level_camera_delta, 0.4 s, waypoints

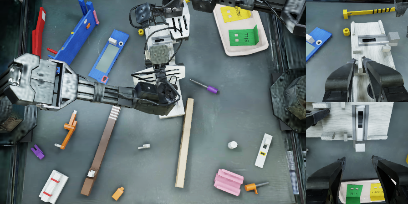R 70 783 420, 3 100 -1, -15 2 99, 41. L 0 820 353, -13 50 86, 99 0 15, 8. Camera 874, -1 97 24, 100 1 0

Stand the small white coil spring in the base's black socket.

R539387451501490502501 L500500500500500500492
